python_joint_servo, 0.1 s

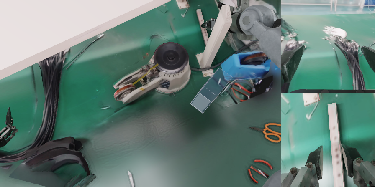R joints 3 25 -46 70 113 -41 16, 649 -449 48, 54 14 -83, -18 -95 -27, 32. L joints 73 -48 -49 -119 -45 35 11, 540 335 236, 93 -26 -28, -27 -96 2, 88. Camera 116 46 1174, 31 -13 -94, -38 -92 0
right.servo_j([0.060, 0.431, -0.798, 1.229, 1.973, -0.711, 0.277])
right.gripper.move(0.032)
left.servo_j([1.273, -0.829, -0.863, -2.085, -0.789, 0.612, 0.188])
left.gripper.move(0.088)

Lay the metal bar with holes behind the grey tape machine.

right.servo_j([0.056, 0.437, -0.802, 1.222, 1.975, -0.698, 0.278])
right.gripper.move(0.030)
